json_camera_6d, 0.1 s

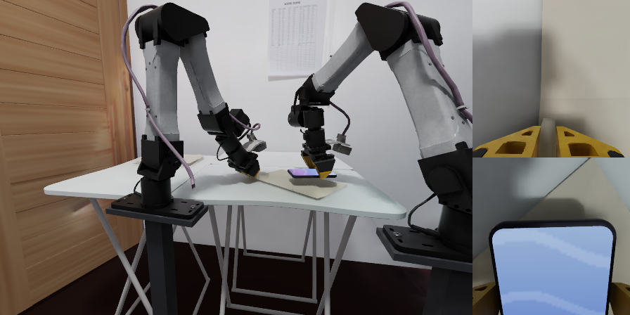R 258 43 684, 16 96 22, 2 22 -98, 71. L 57 56 747, 51 65 56, 64 15 -75, 8. Camera 221, 0 -98 -20
{"right": {"position": [0.258, 0.043, 0.684], "rotation": [0.986, -0.164, -0.012, 0.024, 0.219, -0.975], "gripper": 0.071}, "left": {"position": [0.057, 0.056, 0.747], "rotation": [0.572, -0.744, 0.345, 0.644, 0.147, -0.751], "gripper": 0.008}}

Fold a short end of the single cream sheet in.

{"right": {"position": [0.258, 0.054, 0.681], "rotation": [0.984, -0.179, -0.009, 0.024, 0.185, -0.982], "gripper": 0.058}, "left": {"position": [0.056, 0.058, 0.751], "rotation": [0.579, -0.735, 0.352, 0.653, 0.160, -0.740], "gripper": 0.000}}
